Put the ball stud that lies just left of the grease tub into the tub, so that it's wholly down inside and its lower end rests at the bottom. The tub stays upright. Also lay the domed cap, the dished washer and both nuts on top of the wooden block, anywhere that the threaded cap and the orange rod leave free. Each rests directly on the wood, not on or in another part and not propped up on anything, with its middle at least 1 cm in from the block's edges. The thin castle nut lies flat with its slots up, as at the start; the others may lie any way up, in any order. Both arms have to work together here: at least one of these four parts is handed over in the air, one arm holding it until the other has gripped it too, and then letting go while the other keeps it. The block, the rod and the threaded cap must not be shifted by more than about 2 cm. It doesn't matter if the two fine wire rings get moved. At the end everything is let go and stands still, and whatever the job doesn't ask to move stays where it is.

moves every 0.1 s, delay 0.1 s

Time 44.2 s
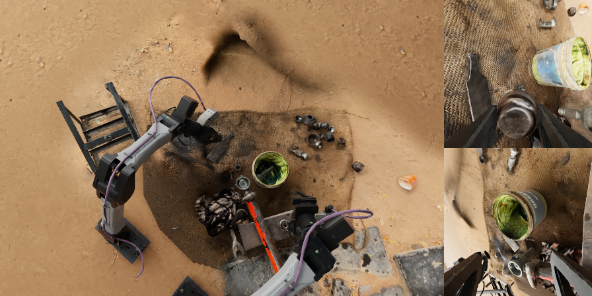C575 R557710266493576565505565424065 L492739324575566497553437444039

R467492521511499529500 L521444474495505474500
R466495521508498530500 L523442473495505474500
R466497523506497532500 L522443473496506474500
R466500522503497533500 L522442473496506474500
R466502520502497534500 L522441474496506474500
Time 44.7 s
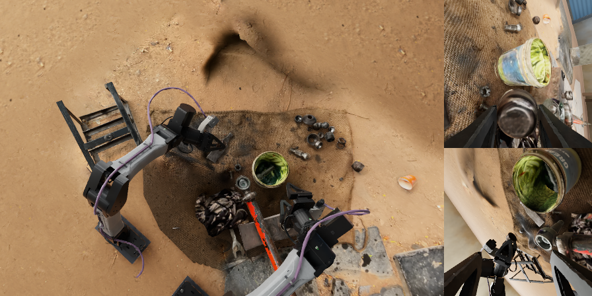C575 R546704274469560574482572433065 L497731313588546489536419453039

R466501519500498534500 L522441474496506474500
R467499518499498534500 L522440474497506473500
R468498518498498534500 L522440474497506473500
R468499517497498534500 L521440474498506473500
R476501512497499526500 L516445483501505478500
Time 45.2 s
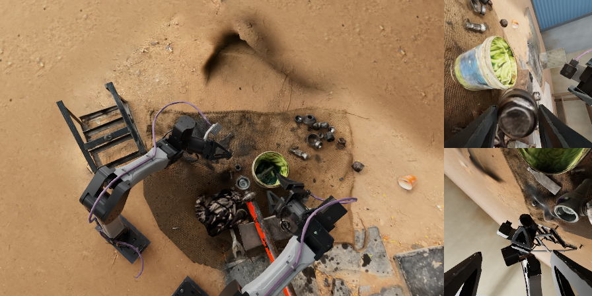C575 R538702280452548573463565433065 L504724303595525483518409463039

R478501511496499525500 L515447485502505480500
R481501511496499523500 L514453486502504481500
R481502511496499522500 L513461484501504483500
R484505509496498519500 L511470486501504486500
R485504508496499517500 L510477491501502490500
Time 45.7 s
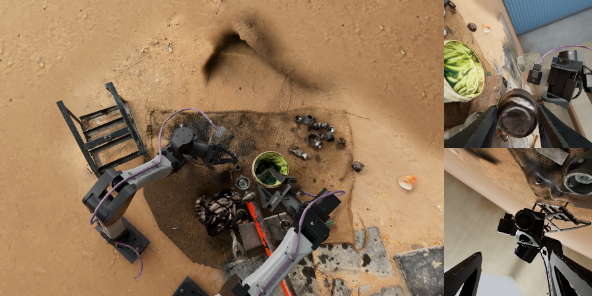C575 R531700284441537572449552431065 L510713296598505479498406467039

R487505508497499515500 L509481495502501492500
R487505508497499514500 L509483495502501493500
R487506508497499513500 L510485495502501494500
R488507508497499512500 L510486496502500494500
R488508507497499512500 L510485496502500494500
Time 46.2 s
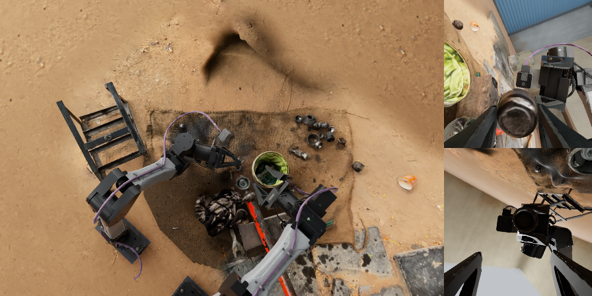C575 R528699285438533571445546430065 L512711294597501477493405469039

R490507506498499510500 L509485498503499494500
R492506505499499509500 L507486500503499495500
R494505504499499507500 L505487502503499495500
R494504503499499506500 L504488502503499495500
R494504502499498506500 L504488502504500496500
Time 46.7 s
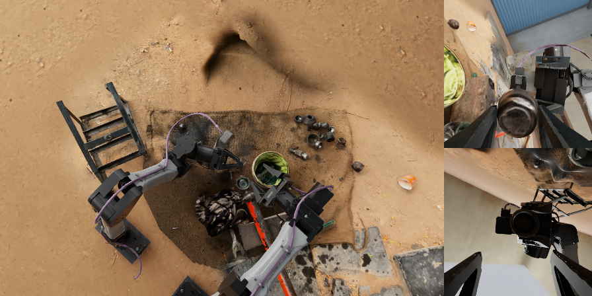C575 R527699286437531571442542430065 L513710292597499477492405470039

R494504502500498505500 L504489502504500496500
R495505502500499505500 L503490502504500496500
R498506502499499504500 L503491501503500497500
R499506501 L502492501502500498500
R501503501 L501495500
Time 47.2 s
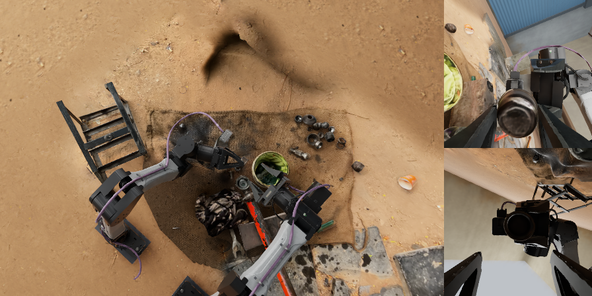C575 R525700287434528570442540429065 L514708293597497477489406467039

L500497500
R500498500
R500498500
hold
hold
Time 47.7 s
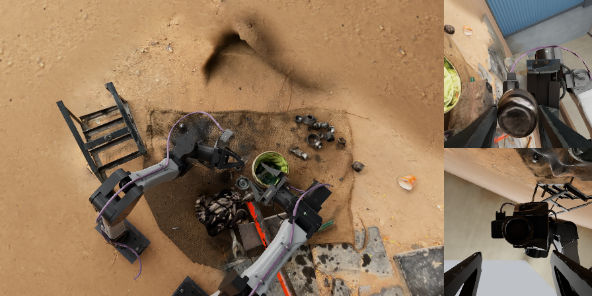C575 R526700287434528570441539429065 L514708293597496477489406467039

hold
hold
R493504507
R488506513
R485508514
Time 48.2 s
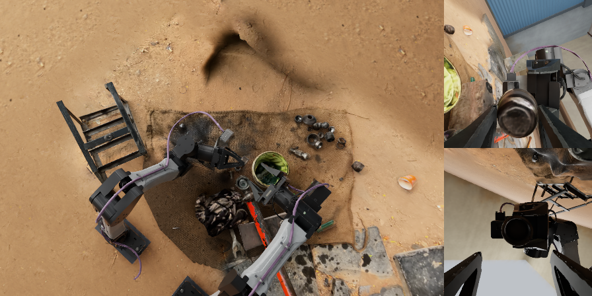C575 R525701288434528569441538428065 L514708293597496477489406467039

R487501514
R492494511503502496500
R495488509504503495500
R495487507504503495500
R496487505503503495500
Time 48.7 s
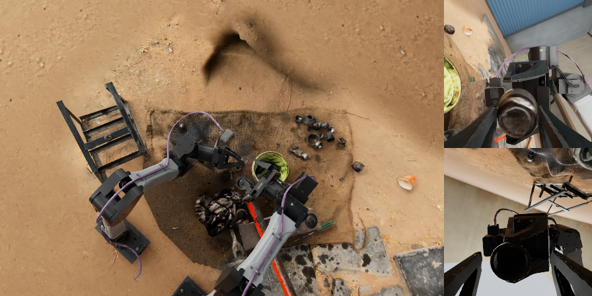C575 R519707294431527568441535427065 L514708293597496477489406467039

R497489505503502495500
R497491504502502495500
R496492504502502495500
R497492503502502495500
R499491501502503496500
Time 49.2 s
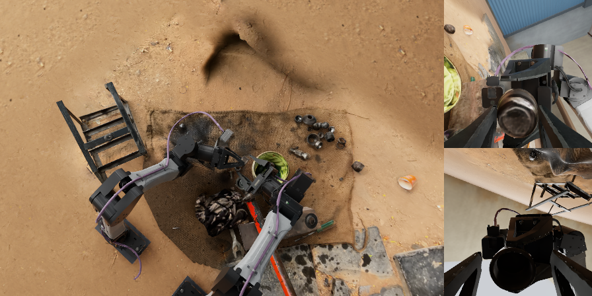C575 R517707296431527568442535427065 L514708293597497477489406467039

R501488500502503495500
R501488499502503495500
R501487499502502495500
R501487498503502495495
R500488498502502496495
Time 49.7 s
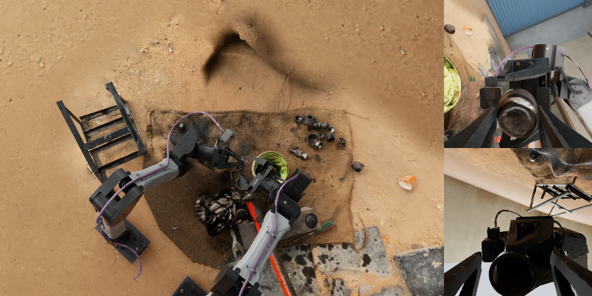C575 R517707296433528569441536428064 L514708293597497477489406467039

R501493499501501498492
R501499500500501499492
R501504501499500500492
R501504501499500500492
R500503500500500501492
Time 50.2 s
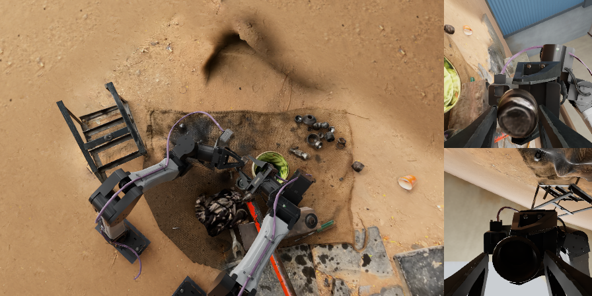C575 R517704296435528570441539429049 L514707293597496477489406467039

R500503500499500501492
R500503500500500501492
R500502500500500501492
R500502500500500501492
R500502500500499500495
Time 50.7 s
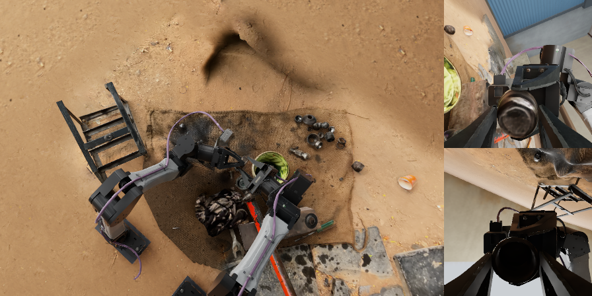C575 R517704296435528570441539429042 L514707293597497478489406467039

R500501500500499500506
hold
hold
hold
hold
hold
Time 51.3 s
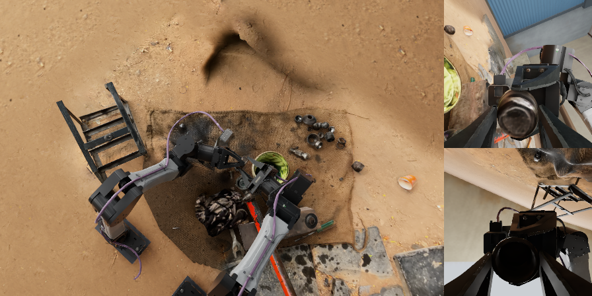C575 R517704296434528570441539429042 L514707293597497477489406467039

R500502500
R500502500
hold
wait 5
L500500500500500500516
L500500501500500500516
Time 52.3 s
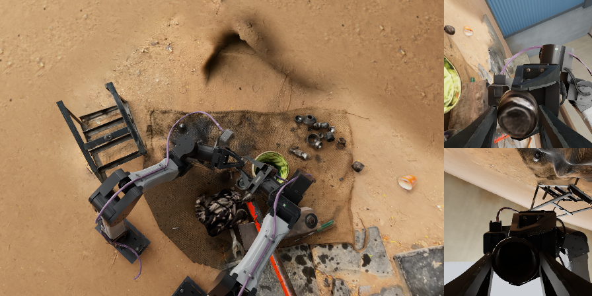C575 R517704296434528570442539429042 L514707293597496478489406467042

L501501501500500500510
R500497500 L501501501
R500496500
R500496500
R508495493 L495501505
R516495487 L490500510
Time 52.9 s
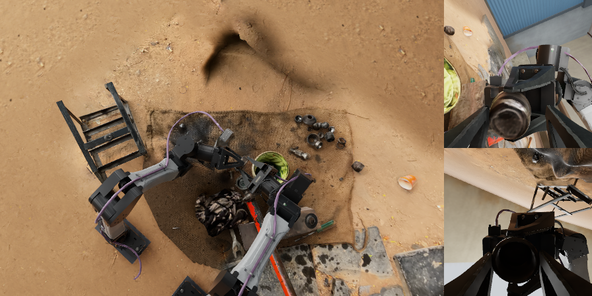C575 R517706296434529569442538428042 L514707293597496477489407466054

R522495481500501493500 L484501514504501502500
R528499477499503487500 L479502518508502503500
R528504475497503481500 L479505518512504505500
R526506475496503476500 L480505516516506506500
R526504474496502472500 L483510512518508506500
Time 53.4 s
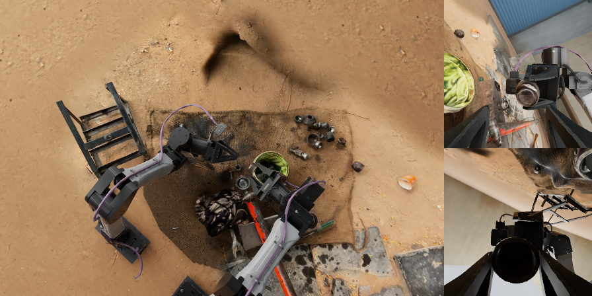C575 R525704290439535571445545430042 L508709300597501477491409460054

R528503473495501470500 L485517509518509507500
R528497471495501468500 L487527506517509508500
R529493470496500467500 L489532504517508509500
R528494469494499467500 L491538501516508510500
R529496469493499467500 L493543500515508511500
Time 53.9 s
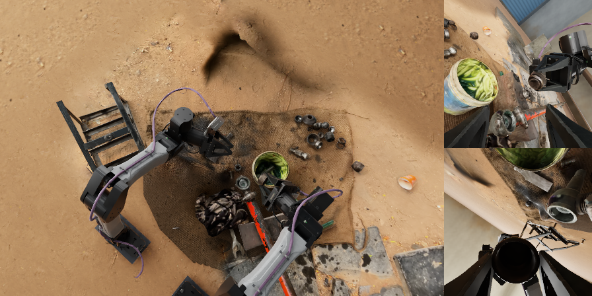C575 R534709282453556568460555427042 L504711306595514472493422438054

R530499468492499468500 L494550499514508511500
R530500468491498468500 L494554499513507512500
R530501466490498469500 L495552498513506512500
R530504466488497469500 L497548498514506512500
R530505465487497470500 L498545497515506511500
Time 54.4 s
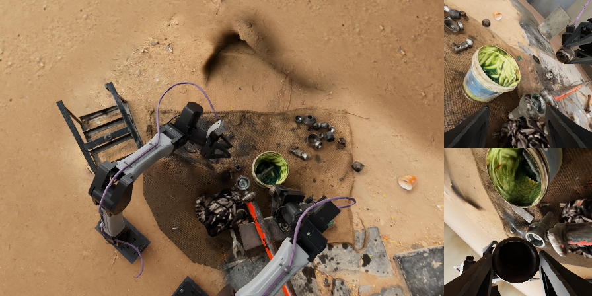C575 R543712273473574561482559421042 L504723308591530470495437422054

R532505465486496470500 L499544497516506511500
R532503465486496470500 L501545495515507511500
R534502465485496470500 L502544495515507511500
R534501466485495471500 L503543496516507511500
R536499466484495471500 L502543496516506511500
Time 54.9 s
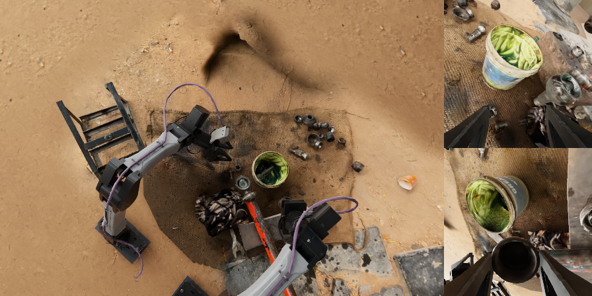C575 R551717262492588547503547412042 L505734308585545473494456410054

R537499466483495471500 L503542496516506511500
R536499466482495471500 L503542496516506511500
R535502467482495472500 L504543495515506511500
R534504469481495473500 L504543495515506511500
R531509473481495473500 L505544494516506511500
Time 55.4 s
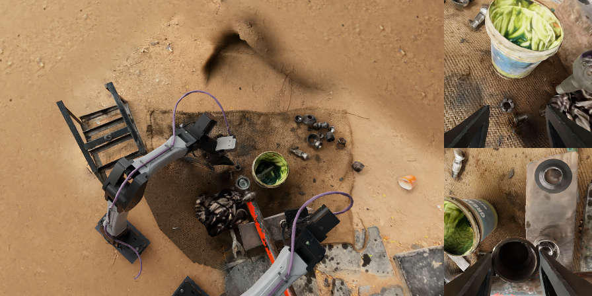C575 R560725252514596526523523405042 L508745307577560480490480403054

R528511478481495474500 L504543494516505510500
R523503484486497479500 L501536495511504509500
R518498493492499483500 L500536495509503509500
R515497497497500486500 L499535495508503509500
R511502496498501489500 L500534494508503508500
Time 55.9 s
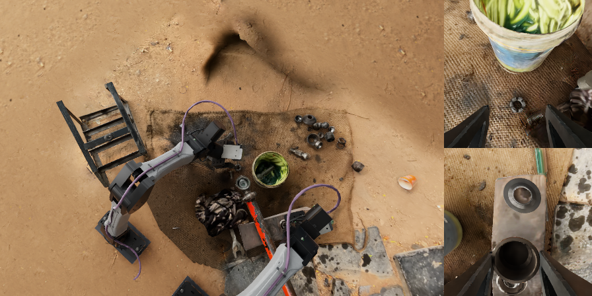C575 R565733246527596512531504405042 L511751307572568488486498401054

R509499496499502491500 L498532492505503508500
R510492499500502491500 L498531492502502507500
R509490499501502491500 L497530493500501506500
R508492499500502491500 L497529492498500505500
R506494497499502492500 L497529490498501505500
